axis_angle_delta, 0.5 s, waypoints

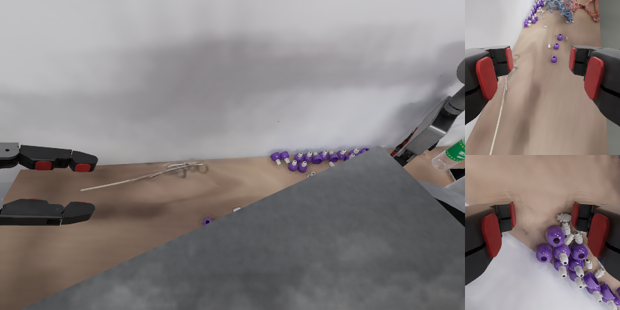R 272 -770 25, 0 1 -100, -34 94 1, 106. L 471 189 309, -13 -78 -61, -98 19 -4, 106. Base. Head -25 55. Camera 126 -28 778, 50 -22 -84, -42 -91 -1

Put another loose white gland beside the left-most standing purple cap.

right position: 0.0 -0.5 -0.4; rotation: -0.04 -0.02 -1.00 0.9; gripper: 10.6
left position: 0.0 0.0 0.0; rotation: -0.31 -0.94 -0.14 0.1; gripper: 10.6
base: 0.0 0.0 0.0
head: 0.1 -0.1
